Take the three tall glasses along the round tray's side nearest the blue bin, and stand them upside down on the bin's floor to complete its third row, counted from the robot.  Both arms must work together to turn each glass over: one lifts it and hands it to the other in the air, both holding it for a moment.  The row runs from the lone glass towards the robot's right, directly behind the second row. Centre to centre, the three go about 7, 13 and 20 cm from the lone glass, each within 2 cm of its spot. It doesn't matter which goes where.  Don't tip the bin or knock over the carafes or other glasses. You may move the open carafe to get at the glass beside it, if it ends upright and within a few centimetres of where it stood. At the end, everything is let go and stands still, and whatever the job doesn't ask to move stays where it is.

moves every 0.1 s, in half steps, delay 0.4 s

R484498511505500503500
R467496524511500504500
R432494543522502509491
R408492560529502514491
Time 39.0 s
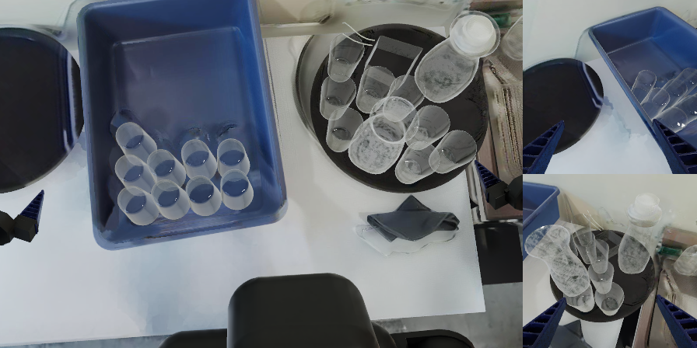C578 R601753312465557574590499543104e622723197 L394753299527557578595499468104e386720182

R390494560527498514489
R391494562526498510493
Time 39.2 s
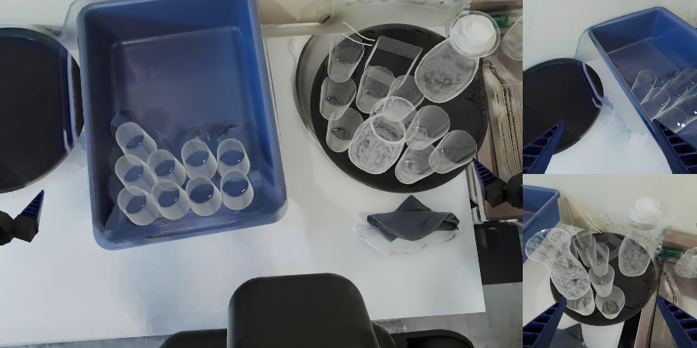C578 R599753314464554576590499543104e622724197 L394753299527557578595499468104e386720182

R386498561519494505491
R384502559512492502494
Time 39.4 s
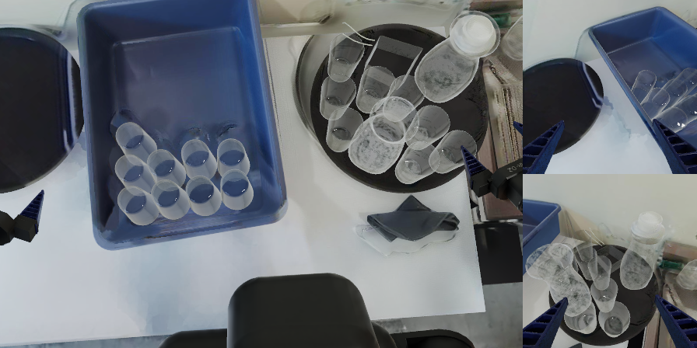C578 R592751320464546582591499541098e622726198 L394753299527557578595499468104e386720182

R389506555498490490493
R391512550487488482495
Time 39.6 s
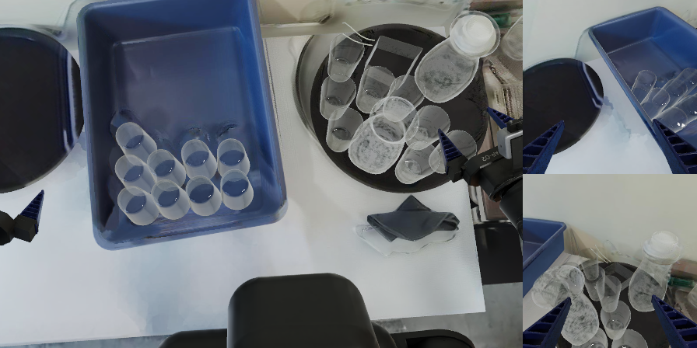C578 R582751327463536586592499540092e622728203 L394753299527557578595499468104e386720182

R417512538475486474500
R439520524467486469500
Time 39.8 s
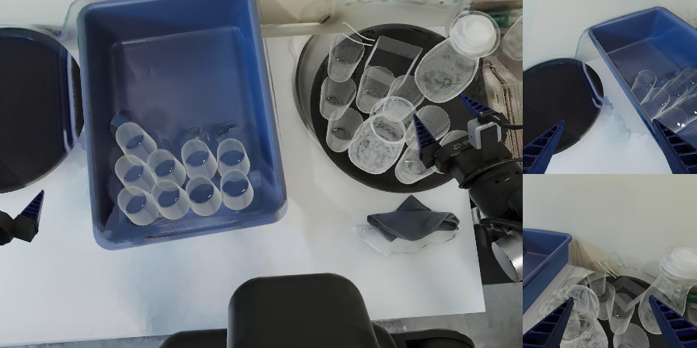C578 R571751333462530587591497541086e623731211 L394753299527557578595499468104e386720182

R462518516466488467500
R467518509464488467500
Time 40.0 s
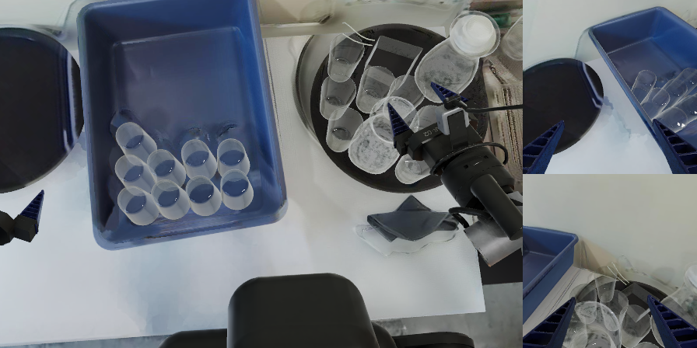C578 R560752338460534585590495544082e623734224 L394753299527557578595499468104e386720182

R471516511464490467500
R469516511465490469500
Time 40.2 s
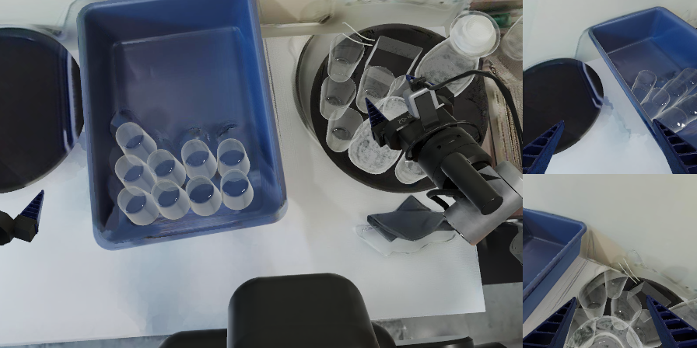C578 R552755341460547579587491549081e622730238 L394753299527557578595499468104e386720182

R469522509463488470500
R471526511462488468500
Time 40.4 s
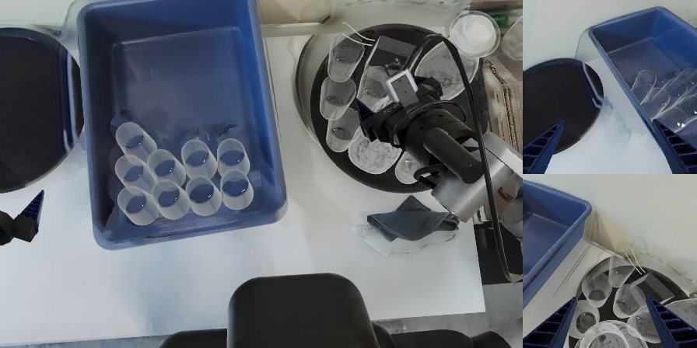C578 R549758342463562569583488554081e618724250 L394753299527557578595499468104e386720182

R473544521462490468500
R476562526463492470500
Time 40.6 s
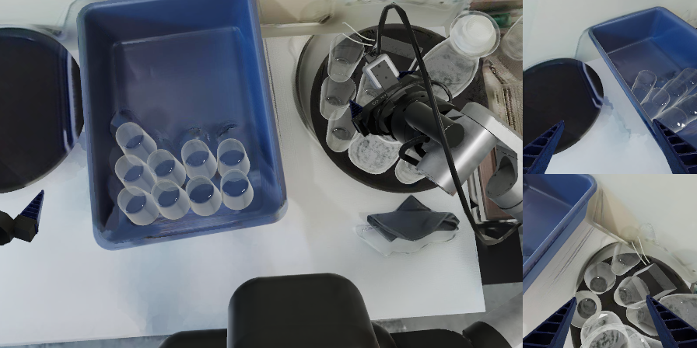C578 R546760343469575559579486559081e612722262 L394753299527557578595499468104e386720182

R483586531467494473500
R488598538472494476500e379494542
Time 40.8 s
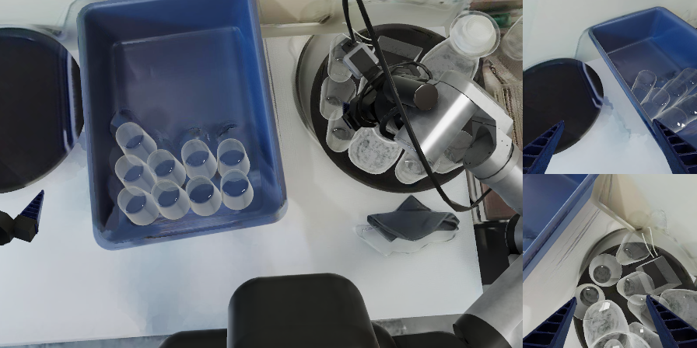C578 R543763343476585546575486565081e602721272 L394753299527557578595499468104e386720182

R497578529479498483500e407490527
R504546522488502488500
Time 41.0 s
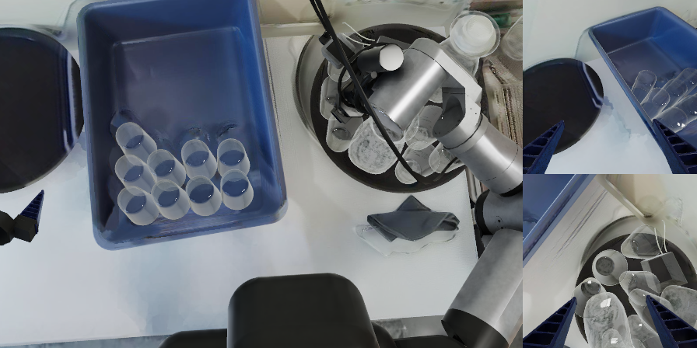C578 R540768345485593533570486570081e591719280 L394753299527557578595499468104e386720182

R504520512495500495500
R502506502
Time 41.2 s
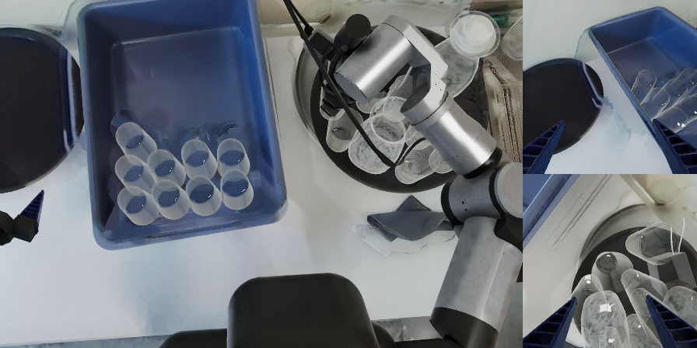C578 R537777349492597522566488574081e579719286 L394753299527557578595499468104e386720182

hold
hold
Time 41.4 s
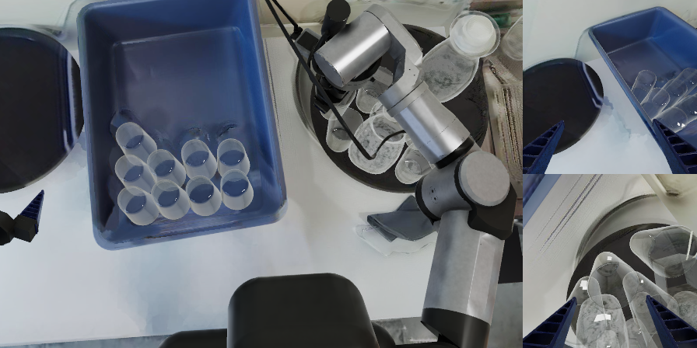C578 R537784351497599516565490575081e570719288 L394753299527557578595499468104e386720182

hold
hold
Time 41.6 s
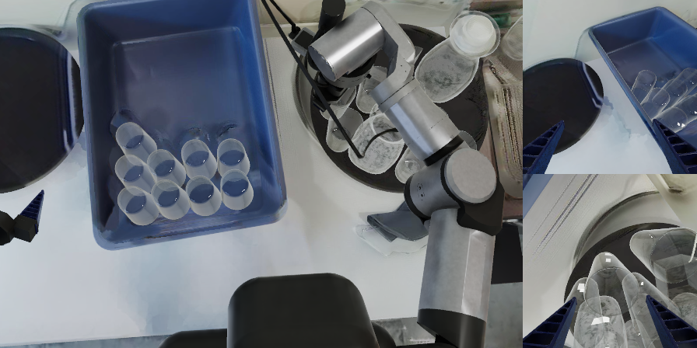C578 R537786352499599514565490576081e566718289 L394753299527557578595499468104e386720182

R504516501
R506530501500502500500
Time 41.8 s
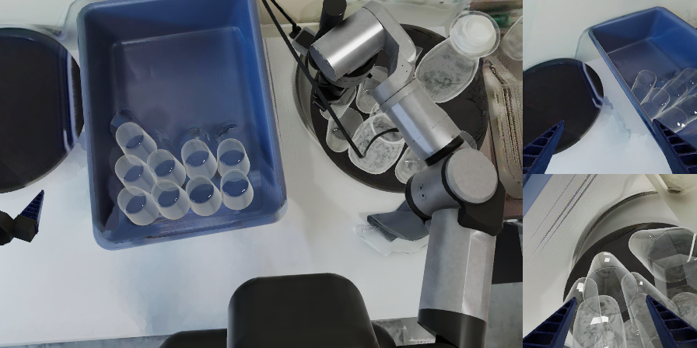C578 R537786352499599515565490576081e567718289 L394753299527557578595499468104e386720182

R506540499
R502542500
R502534500
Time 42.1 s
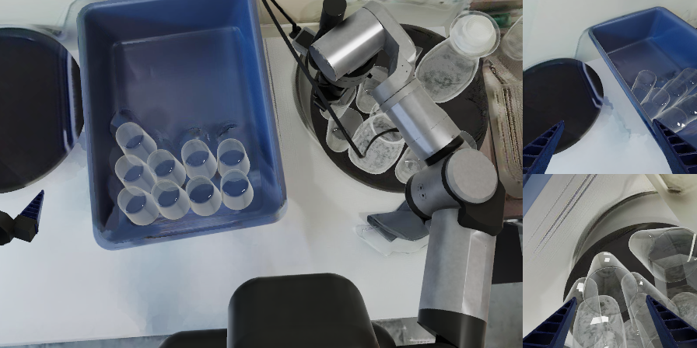C578 R537786352499599515565490576081e567719289 L394753299527557578595499468104e386720182

R502524500
R500512500500500500460
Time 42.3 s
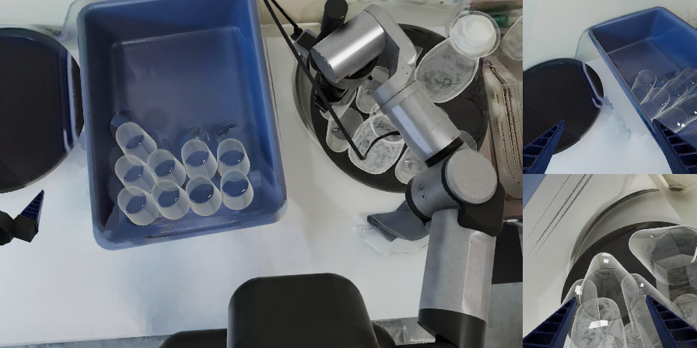C578 R538790352499599515565490575081e567720289 L394753299527557578595499468104e386720182

R500504500500500500460
R502500500500500500460
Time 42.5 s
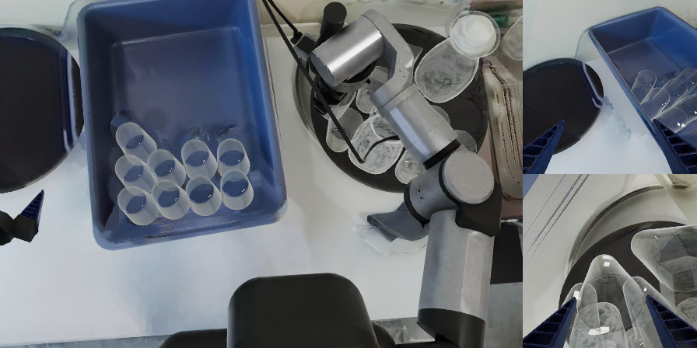C578 R538793352499599515565490575081e567722288 L394753299527557578595499468104e386720182

R500500500500500500460
R500500500500500500460
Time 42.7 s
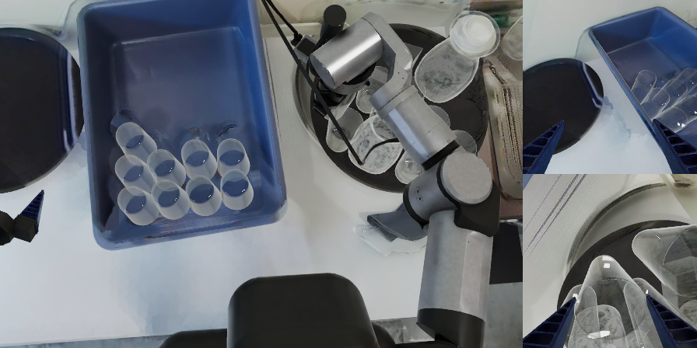C578 R538795352499599515565490575074e567723288 L394753299527557578595499468104e386720182

R500500500500500500460
R498484502 L512500500495502493500
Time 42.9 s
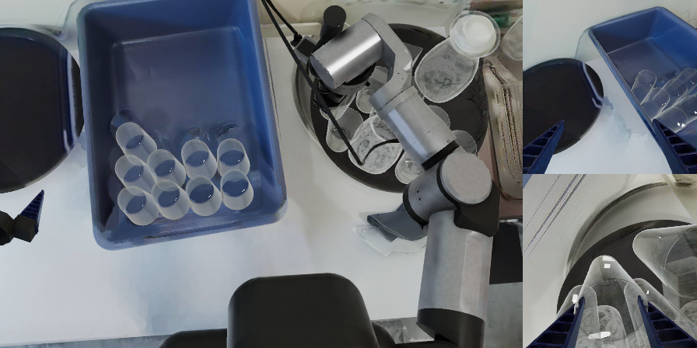C578 R538796352499599514565490575062e567723288 L394753299527557578595499468104e386720182

R496468503 L525498502492504485500
R489434508502500502490 L547496504484506474493
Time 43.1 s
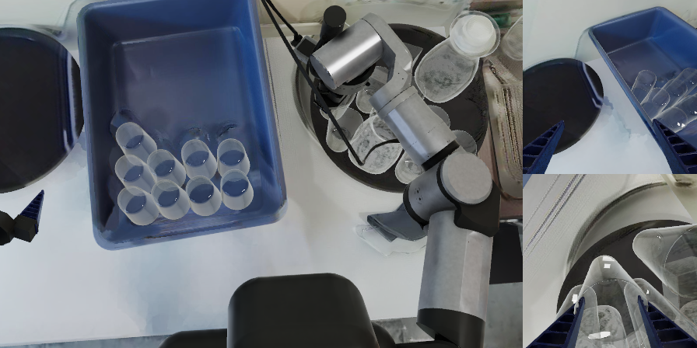C578 R538796352499599514565490575062e567723288 L394753299527557578595499468104e386720182

R487410510503500504490 L566498505478508463493
R484392511504502512490 L572496507477512459491
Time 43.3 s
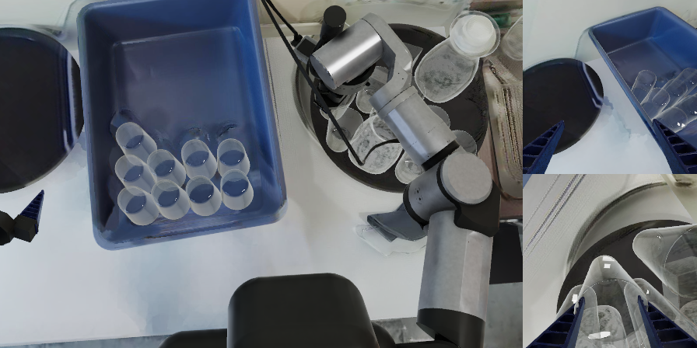C578 R538795352499599514566490575062e567723288 L395753299527557577595498468104e386720182

R483390509505502517490 L570496507475512457494
R480400501509504533490 L570496507475510459492
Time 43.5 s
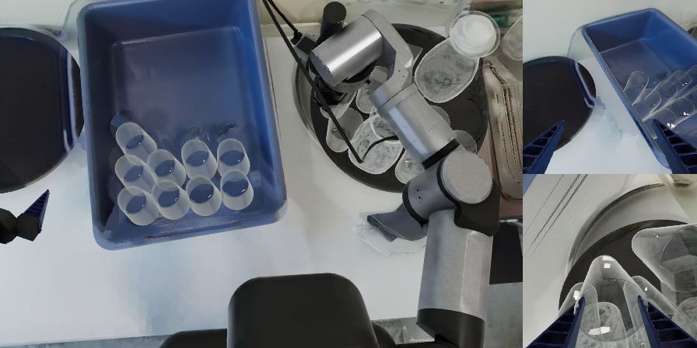C578 R538792352499599514566490575062e566721289 L398753300533558574594489467103e385718185

R474412490513506544490 L570498507475510459495
R474432478512508549490 L572498507473510458494
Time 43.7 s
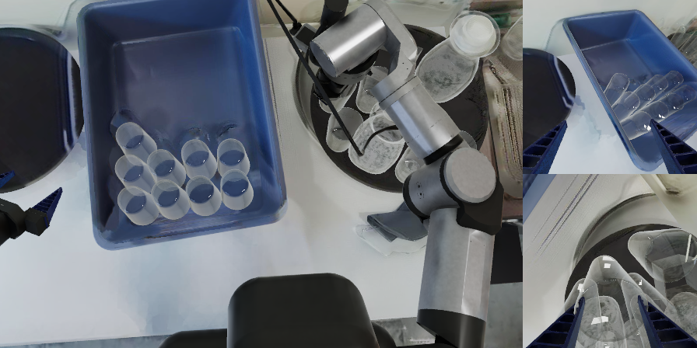C578 R536782353497599515566491575062e566716289 L406753300544558568590473465097e383716189

R462442468510506549490e595516462 L570498507473510460500
R456456454506506550490e588526457 L570496505475510459495
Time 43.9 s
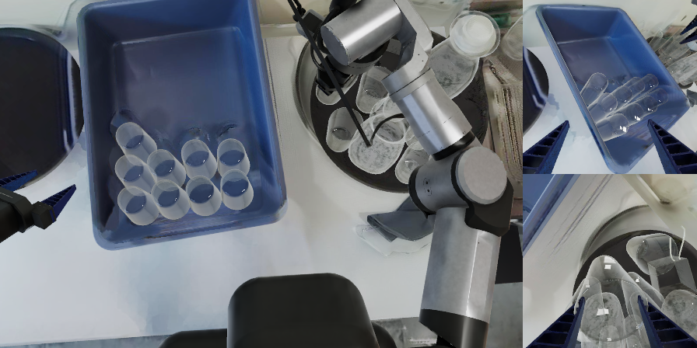C578 R535771354489598517568496573062e569713288 L414752301556556561583456464092e381715195

R455466447504506548490 L570498505475510459500
R449480435500504549490 L570498507475512459500
